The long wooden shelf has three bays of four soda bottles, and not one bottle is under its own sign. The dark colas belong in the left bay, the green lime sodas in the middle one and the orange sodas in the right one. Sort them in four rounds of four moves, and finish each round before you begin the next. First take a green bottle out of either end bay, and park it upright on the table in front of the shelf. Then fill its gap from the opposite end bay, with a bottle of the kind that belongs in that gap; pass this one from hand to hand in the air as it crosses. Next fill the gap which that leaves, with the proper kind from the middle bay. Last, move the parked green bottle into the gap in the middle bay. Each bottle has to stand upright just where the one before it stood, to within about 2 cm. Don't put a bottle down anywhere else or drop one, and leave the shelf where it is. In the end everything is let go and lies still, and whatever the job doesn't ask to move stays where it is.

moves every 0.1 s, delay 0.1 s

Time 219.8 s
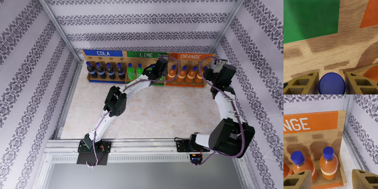C559 R601650385520540589598499479047 L529669412532544584594500465047

L504486496
L503474495
L503463494
L501453489
L500444484502501498500
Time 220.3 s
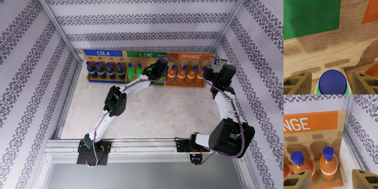C559 R601650385520540589598499479047 L529666412532544584594500465047

L495451473
L491452463
L492455467503501498500
L496458467504501497500
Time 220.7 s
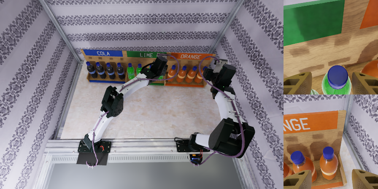C559 R601650385520540589598499479047 L524661407531547583593501464047

L500465469504500496500
L500473469503500497500
L502471474504500496500
L502466478505499494500
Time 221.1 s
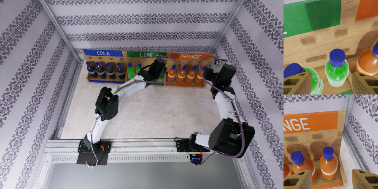C559 R601649385520540589598499479047 L522661400531549582593503463047

L502463481506499493500
L502462482506499493500
L503463482506499494500
L503464482505499494500
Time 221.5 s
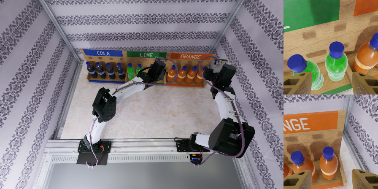C559 R601649385520540589598499479047 L521660397531548582593503463047

L503466481505499494500
L503467482505499494500
L503468485505499494500
L504468488505499494500
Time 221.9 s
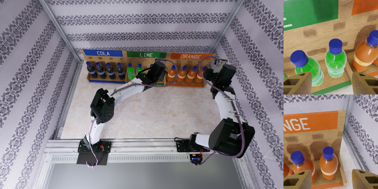C559 R601649385520540589598499479047 L520659394531548582593504463047

L505469490505499494500
L505469490504499494500
L505469490504500494500
L505469490504500494500
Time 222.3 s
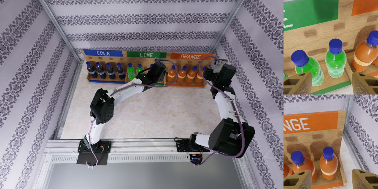C559 R601649385520540589598499479047 L521658394531547583593503464047

L504472491504500495500
L503479495503499496500
L501490499
L500499502
